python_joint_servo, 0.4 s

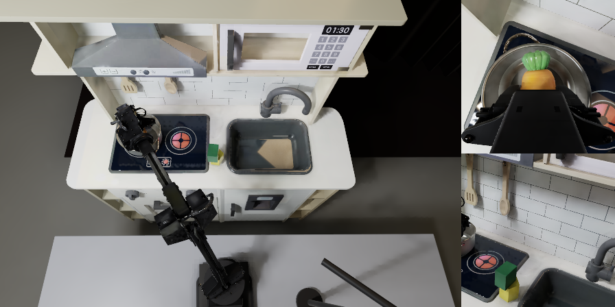R joints 30 24 -21 -4 67 12, 391 217 374, 33 13 -94, 33 -94 -1, 36. Camera 1 0 1051, 41 -4 -91, -5 -100 2
arm.servo_j([0.529, 0.420, -0.365, -0.064, 1.165, 0.206])
arm.gripper.move(0.036)

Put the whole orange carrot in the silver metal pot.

arm.servo_j([0.530, 0.438, -0.317, -0.063, 1.108, 0.206])
arm.gripper.move(0.029)
